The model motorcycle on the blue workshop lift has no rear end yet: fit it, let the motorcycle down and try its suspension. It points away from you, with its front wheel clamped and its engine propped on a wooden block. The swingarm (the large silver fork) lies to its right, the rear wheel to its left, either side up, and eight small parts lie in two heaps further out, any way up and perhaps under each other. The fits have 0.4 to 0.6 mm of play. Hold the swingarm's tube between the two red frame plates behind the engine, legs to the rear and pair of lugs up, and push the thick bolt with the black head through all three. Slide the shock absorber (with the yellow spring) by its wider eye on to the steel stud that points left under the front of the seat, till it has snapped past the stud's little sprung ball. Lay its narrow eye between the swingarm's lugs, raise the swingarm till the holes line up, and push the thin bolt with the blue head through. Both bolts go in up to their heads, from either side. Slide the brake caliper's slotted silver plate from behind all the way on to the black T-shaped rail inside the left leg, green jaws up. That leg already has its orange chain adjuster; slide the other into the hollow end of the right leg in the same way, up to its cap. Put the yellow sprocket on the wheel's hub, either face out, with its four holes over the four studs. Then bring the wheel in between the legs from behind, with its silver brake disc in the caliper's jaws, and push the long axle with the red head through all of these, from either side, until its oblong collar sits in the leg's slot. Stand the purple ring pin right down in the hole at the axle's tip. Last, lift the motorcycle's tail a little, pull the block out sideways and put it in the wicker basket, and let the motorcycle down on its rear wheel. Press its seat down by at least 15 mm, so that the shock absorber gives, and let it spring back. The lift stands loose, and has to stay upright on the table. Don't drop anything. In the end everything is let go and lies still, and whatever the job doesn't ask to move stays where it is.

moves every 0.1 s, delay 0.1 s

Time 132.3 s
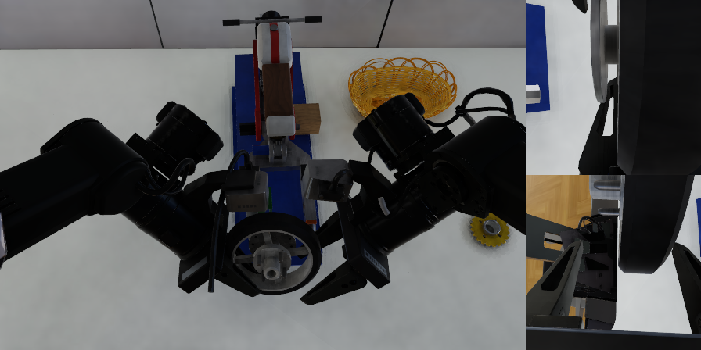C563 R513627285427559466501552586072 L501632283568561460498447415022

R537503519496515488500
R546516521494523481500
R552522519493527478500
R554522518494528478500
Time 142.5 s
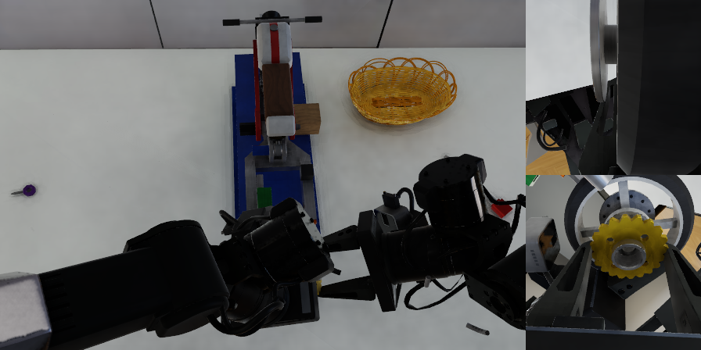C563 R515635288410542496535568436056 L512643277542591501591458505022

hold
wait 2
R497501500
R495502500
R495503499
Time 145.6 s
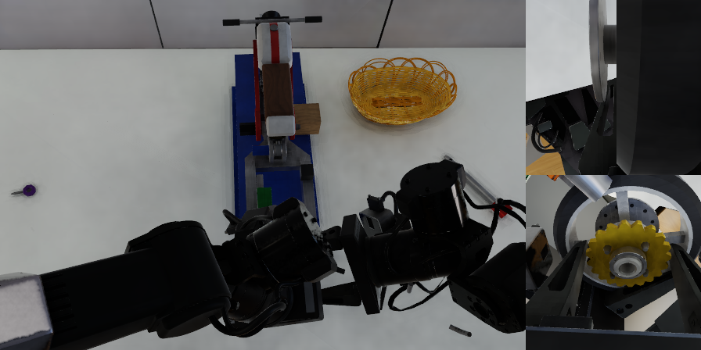C563 R511637287409542495536568436065 L513643277543590501590457505022

R510494501501500501500 L498501500
R523493505499504499500
R534494509496509497500
R547501516491521494500
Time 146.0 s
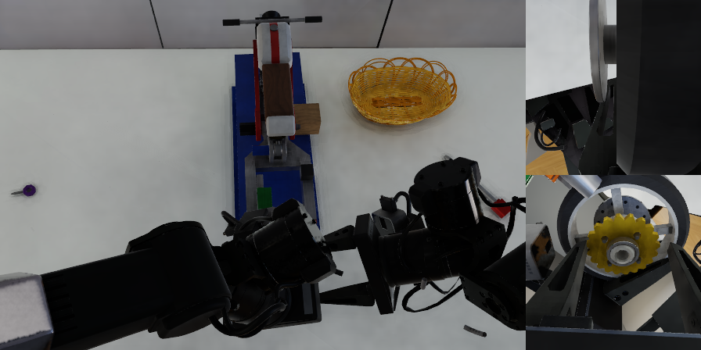C563 R517637288410544496535565433065 L513643276542591500590458505022

R554507521487529491500
R558511521485532491500
R559512521485532492500
R559514521485532493500
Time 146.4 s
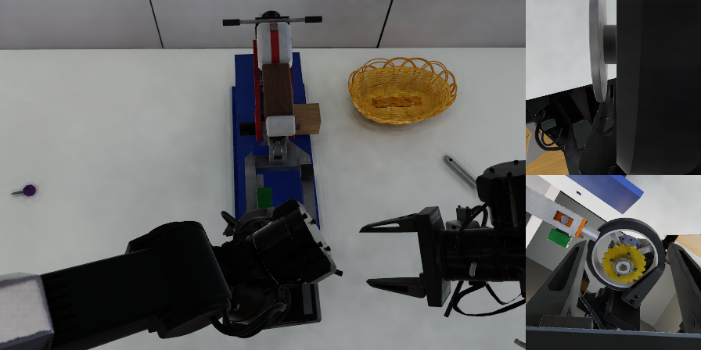C563 R537641296419556518514548413065 L513643276542591501591458505022

R559515522484532493500
R559515522483532494500
R559514523484532495500
R560515523483533496500
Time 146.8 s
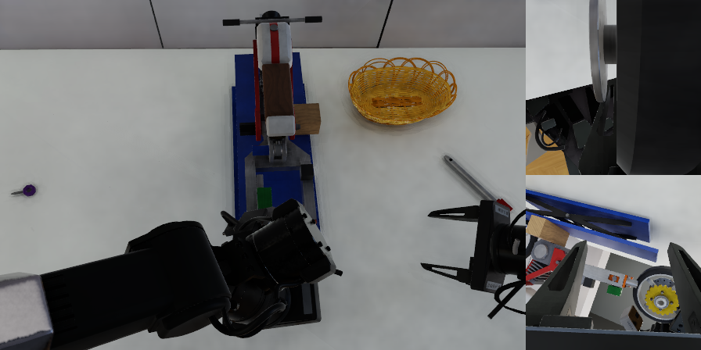C563 R560647303437570535478527406065 L513643277542591501591458505022

R560516523483533496500
R558517522483531497500
R556517521484530498500
R548516517486525499500
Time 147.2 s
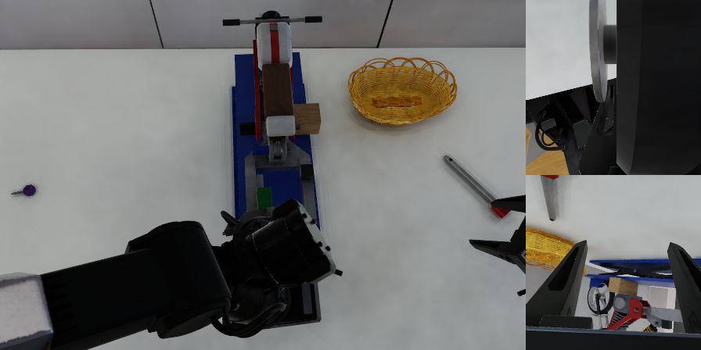C563 R582653311459582541440509421065 L513643277542591501590458505022

R539514514488520499500
R526510510492514500500
R517506507495509500500
R508503503497504500500
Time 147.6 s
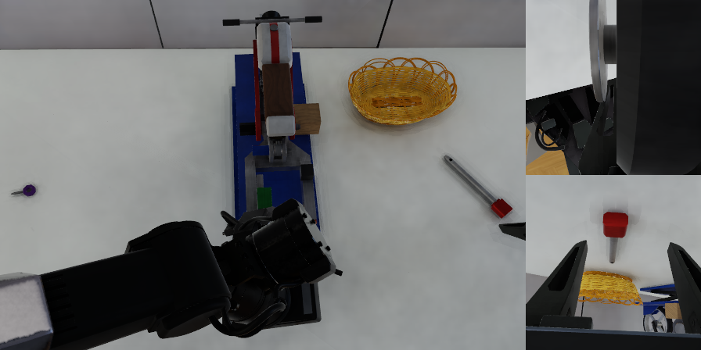C563 R595657316470588538422500438065 L513643277542591501590458505022

R503501502
hold
hold
hold
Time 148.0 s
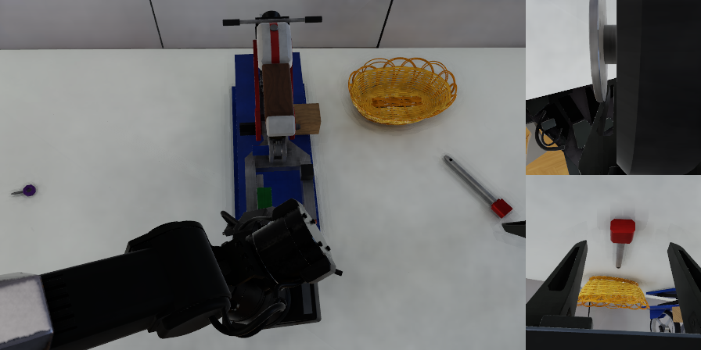C563 R596658316471588537421499439065 L513643277542591501590458505022

hold
R500503504501501500473 L500499500506499504490
R498506507501501500473 L500497501511499508490
R496513508501500500485 L503498499511500510490
R493519507 L504502502510499511490
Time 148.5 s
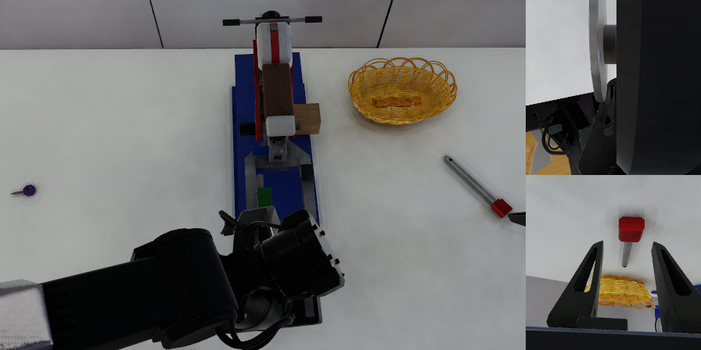C563 R597658318472588539419501441039 L512642278535593511593464503022

R493519505 L502506505510498512490
R493516503 L501508506509498513490
R496510501 L500509507508499513490
R497505499 L500508508506499511490
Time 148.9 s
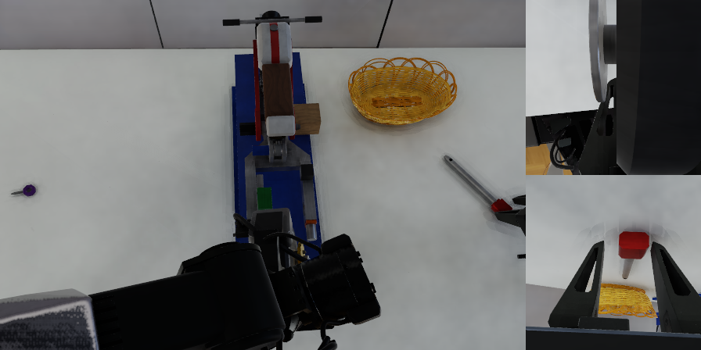C563 R595664321472588539420501441038 L511644281518595525598480503022

R499502499 L499507506504499508490
R499501499 L499506505504499506490
R499501499 L499506504503499506490
R499501499 L499507504503499506490
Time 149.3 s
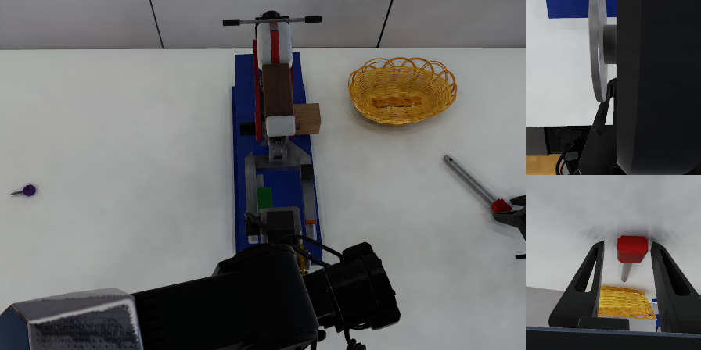C563 R595665321471588539420500440038 L510646284507595531600491504022

R499501499 L499507504503499506490
L499507504503500507490
L500504502502500504490
L501503500
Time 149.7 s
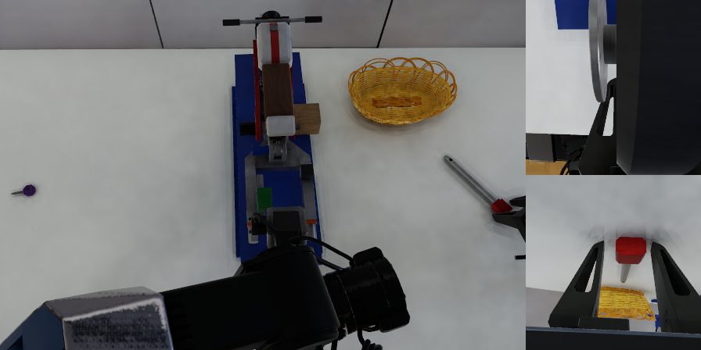C563 R594665321471588538420500440038 L510648285499594535600499505022

hold
hold
R500500500500500500477
R500500500500500500477
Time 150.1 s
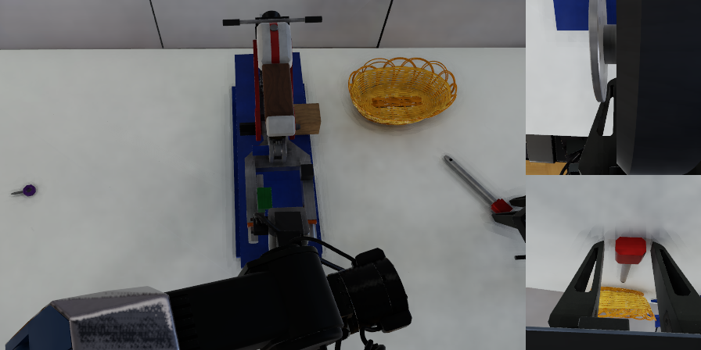C563 R594665320471588538420500440033 L510649285499594535600499505022

R500500500500500500488
R500500500500500500494
R500500500500500500494
R500500500500500500494
R500500500500500500504
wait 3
R498490500500499500500
R496481500501497500500
